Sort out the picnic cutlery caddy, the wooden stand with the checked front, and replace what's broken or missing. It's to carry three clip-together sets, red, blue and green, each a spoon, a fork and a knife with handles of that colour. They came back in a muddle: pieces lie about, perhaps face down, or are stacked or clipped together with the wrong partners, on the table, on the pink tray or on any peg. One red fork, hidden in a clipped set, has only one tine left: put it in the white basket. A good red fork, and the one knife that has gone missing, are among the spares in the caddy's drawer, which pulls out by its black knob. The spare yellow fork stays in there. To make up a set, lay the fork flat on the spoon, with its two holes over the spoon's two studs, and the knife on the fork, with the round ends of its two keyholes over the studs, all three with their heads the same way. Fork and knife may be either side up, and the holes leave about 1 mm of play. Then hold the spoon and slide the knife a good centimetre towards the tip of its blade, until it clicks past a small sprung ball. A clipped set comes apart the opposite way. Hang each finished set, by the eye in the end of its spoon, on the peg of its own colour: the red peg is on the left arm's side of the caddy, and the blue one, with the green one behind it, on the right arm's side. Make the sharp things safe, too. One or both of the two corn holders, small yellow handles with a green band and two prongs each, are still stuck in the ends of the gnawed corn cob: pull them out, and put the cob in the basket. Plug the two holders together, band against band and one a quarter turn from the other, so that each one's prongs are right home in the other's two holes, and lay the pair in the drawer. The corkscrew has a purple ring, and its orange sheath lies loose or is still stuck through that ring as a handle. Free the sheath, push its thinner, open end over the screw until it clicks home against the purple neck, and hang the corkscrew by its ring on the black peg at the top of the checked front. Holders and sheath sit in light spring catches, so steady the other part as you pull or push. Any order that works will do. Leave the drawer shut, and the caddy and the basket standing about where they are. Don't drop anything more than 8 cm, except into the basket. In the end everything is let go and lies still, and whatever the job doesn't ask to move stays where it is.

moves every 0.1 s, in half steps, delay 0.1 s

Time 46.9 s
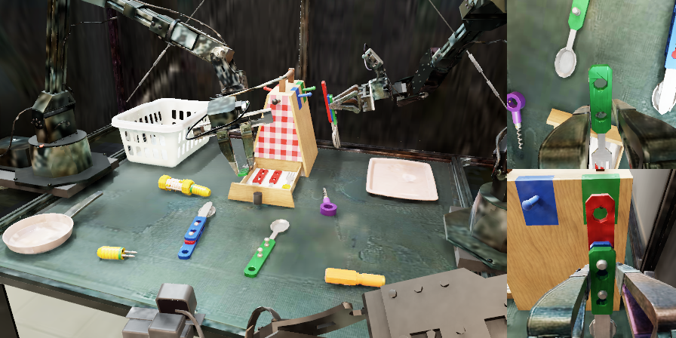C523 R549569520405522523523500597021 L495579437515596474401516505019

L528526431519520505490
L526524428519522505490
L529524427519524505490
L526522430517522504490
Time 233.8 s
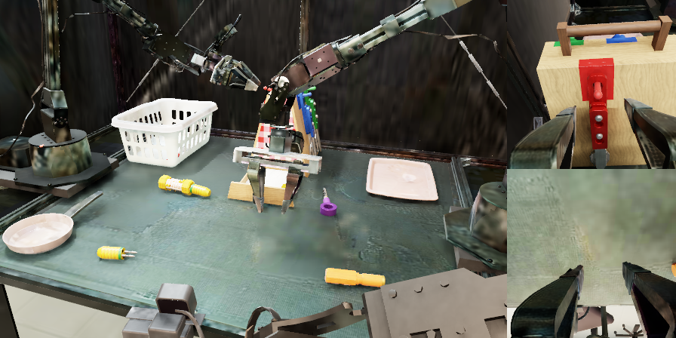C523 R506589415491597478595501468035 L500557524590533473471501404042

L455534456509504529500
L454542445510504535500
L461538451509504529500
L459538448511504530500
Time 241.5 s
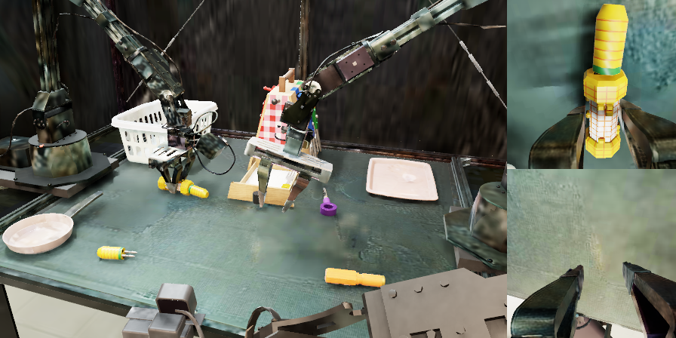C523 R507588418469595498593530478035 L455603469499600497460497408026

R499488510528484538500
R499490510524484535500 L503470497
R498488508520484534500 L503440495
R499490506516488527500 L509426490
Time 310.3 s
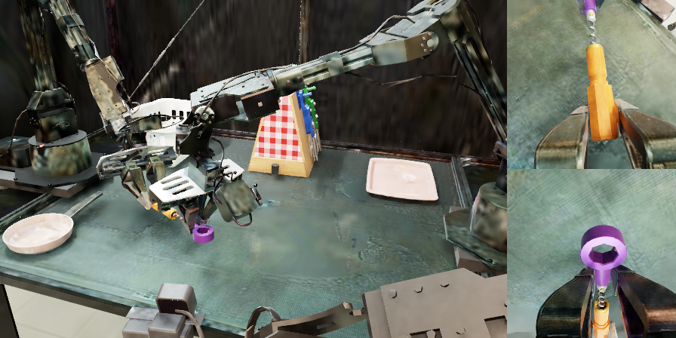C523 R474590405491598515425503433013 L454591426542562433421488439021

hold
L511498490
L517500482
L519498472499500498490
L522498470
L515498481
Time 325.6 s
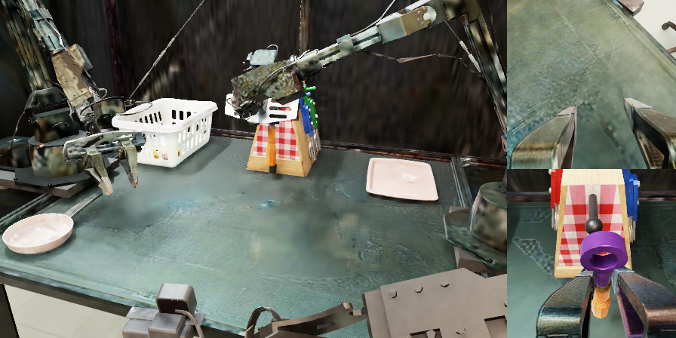C523 R509567479526544586596499471013 L438584429544560433421490439041

R492490492
R497496497
hold
hold
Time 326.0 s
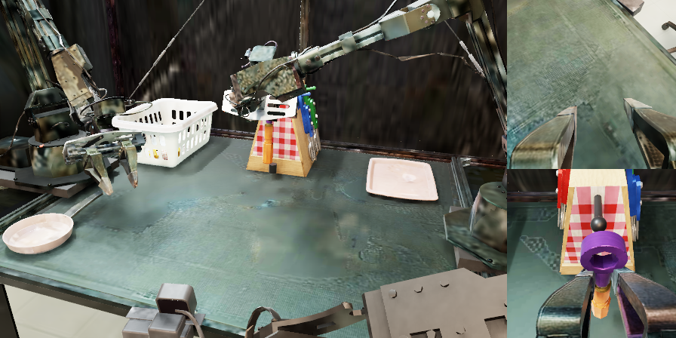C523 R508565478524544586596500473013 L438584429544560433421490439041

hold
R502500507
R502500515
R505500522
R506500526501502502490
R511500532
R512502534
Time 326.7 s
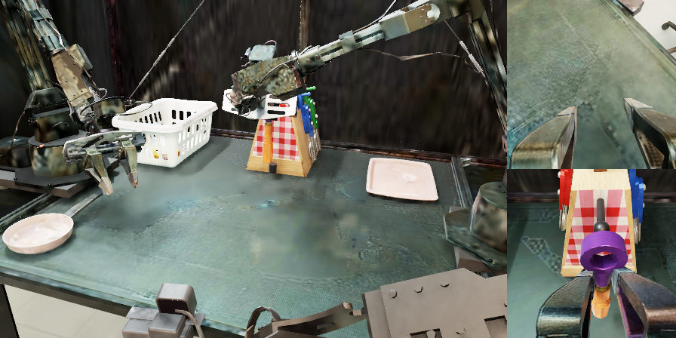C523 R508565480523544587596500474013 L438584429544560433421490439041

R512502534
R513504532
R510504525
R511508521
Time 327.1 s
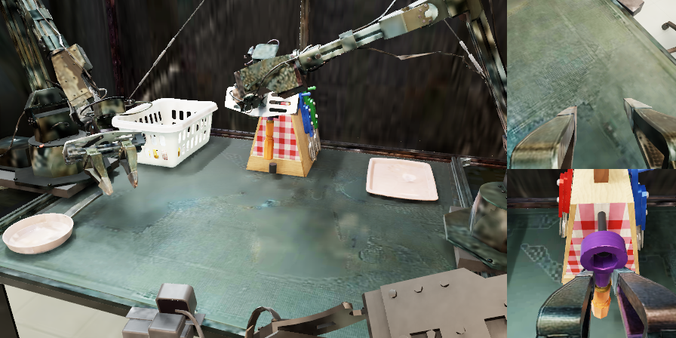C523 R509565484523544587596502473013 L438584429544560433421490439041

R511510521
R511514521
R513518522
R512518519
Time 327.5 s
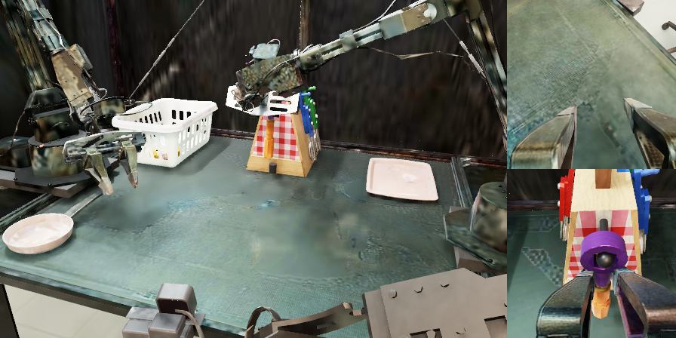C523 R509565486523544587596503473013 L438584429544560433421490439041

R511514513
R510516509
R508514508
R508514508
R508514508
R509514506
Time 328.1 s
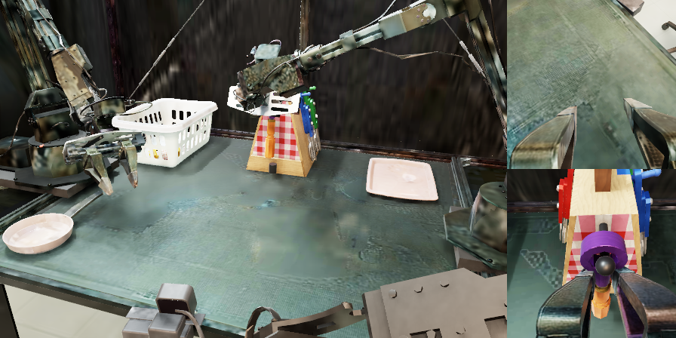C523 R510566488523544587596503473013 L438584429544560433421490439041

R505512503
R502508500
R500504500
hold
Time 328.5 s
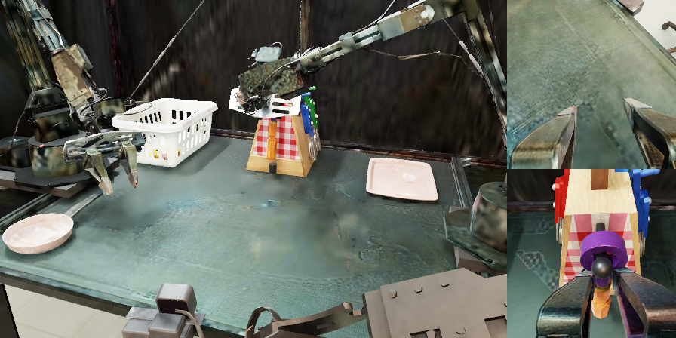C523 R510567488524544587596502473013 L438584429544560433421490439041

hold
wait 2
R498498500500500500514
R498498500500500500511
R498500500500500500507
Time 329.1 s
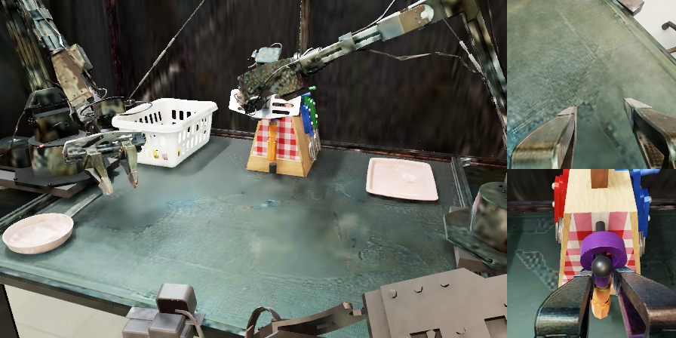C523 R510567488524544587596501473018 L438584429544560433421490439041

hold
hold
hold
hold
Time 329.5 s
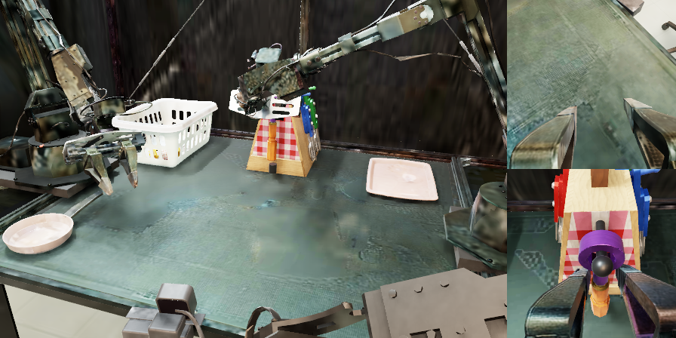C523 R510568488524544587596501473022 L438584429544560433421490439041

hold
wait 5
R494486474
R487474451
R481464435
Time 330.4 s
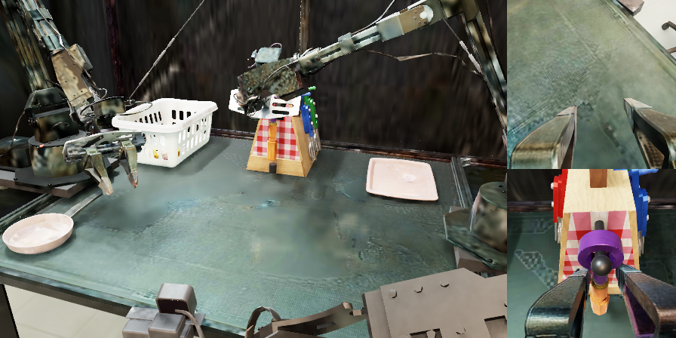C523 R510567486526544586596501471022 L438584429544560433421490439041

R479460435
R483460446
R493470469
R496474476
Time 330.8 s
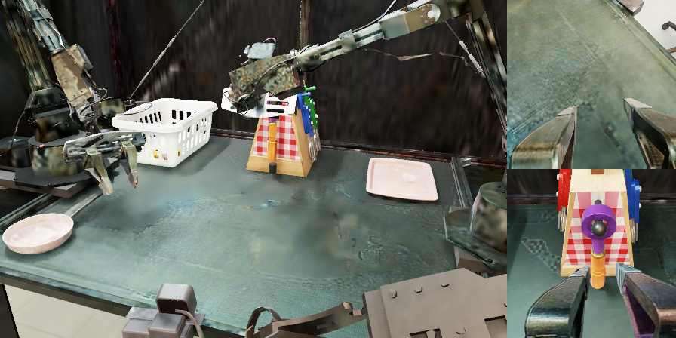C523 R507564477525544587596500472022 L438584429544560433421490439041

R494474476
R492474475
R492474475
R495476478
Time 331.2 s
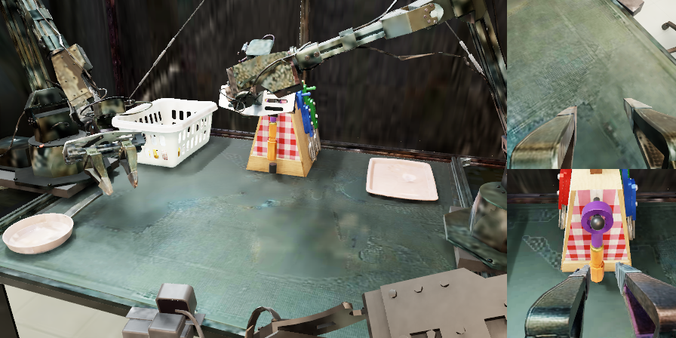C523 R506562474525544586596500472022 L438584429544560433421490439041

R495476480
R495476480
R495476480
R498480485
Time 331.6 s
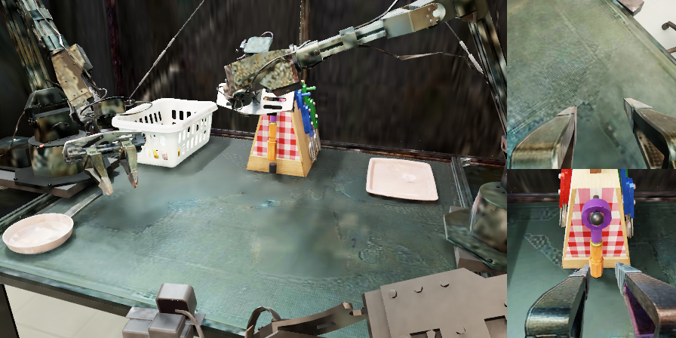C523 R506560472525544586596500472022 L438584429544560433421490439041

R498482491
R500486494
R499486496
R499486496
R499486496
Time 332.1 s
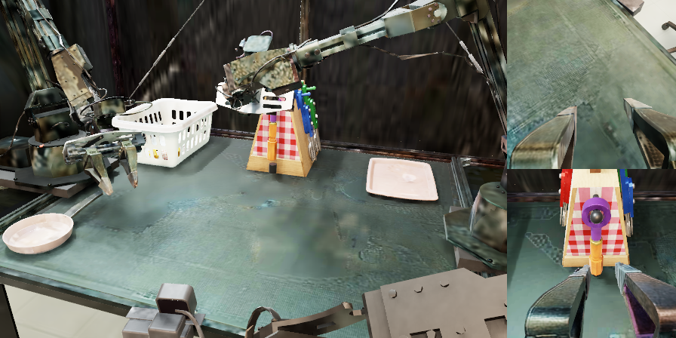C523 R505560471525544586596500472022 L438584429544560433421490439041

R499488496
R499494498
R499496498
hold
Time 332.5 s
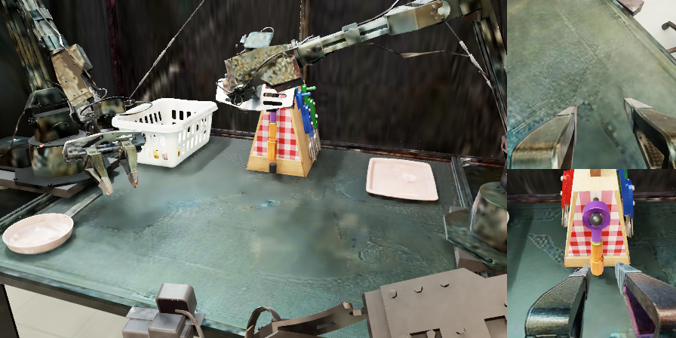C523 R505558470524544587596501472022 L438584429544560433421490439041

hold
hold
hold
hold
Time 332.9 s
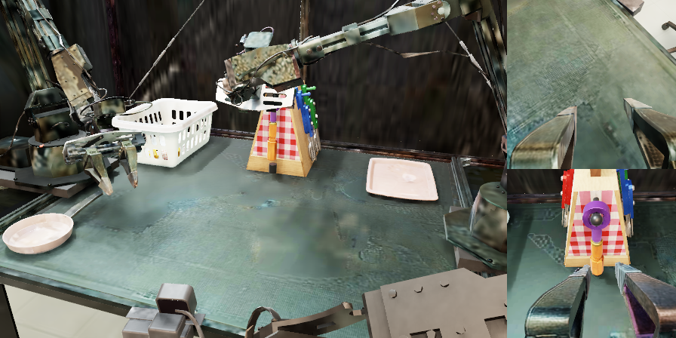C523 R505558470524544587596501472022 L438584429544560433421490439041

hold
hold
hold
hold
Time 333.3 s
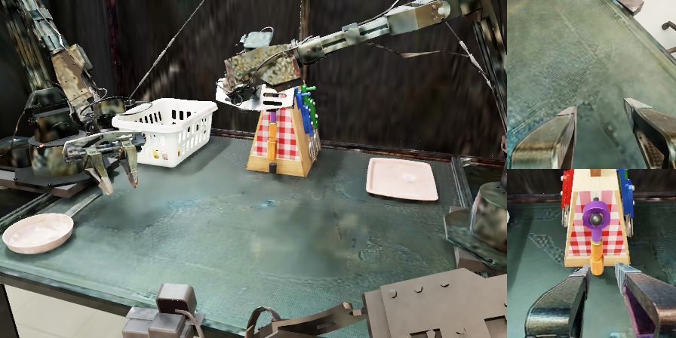C523 R505558470524544587596501472022 L438584429544560433421490439041

hold
hold
hold
hold
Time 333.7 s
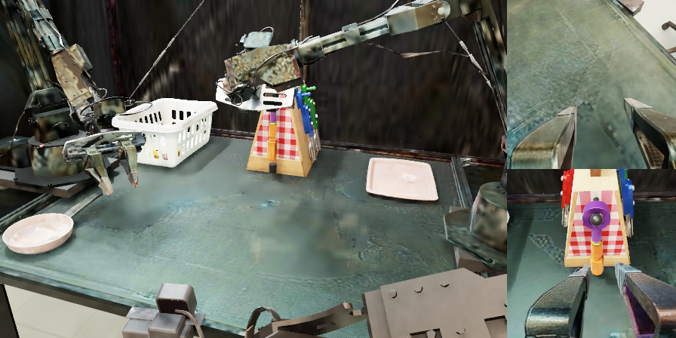C523 R505558470524544587596501472022 L438584429544560433421490439041

done
